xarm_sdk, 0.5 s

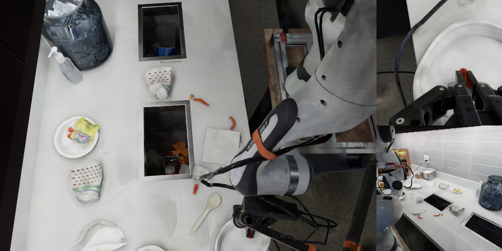R 246 508 33, 11 71 -70, 99 -15 0, 10. Camera 431 499 904, 0 -36 -93, -100 0 0
arm.set_servo_cartesian([246.3, 507.6, 32.7, -179.6, -45.8, 80.8])
arm.set_gripper_position(92)

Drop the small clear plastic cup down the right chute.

arm.set_servo_cartesian([242.9, 500.3, 28.3, -180.0, -44.7, 80.6])
arm.set_gripper_position(237)
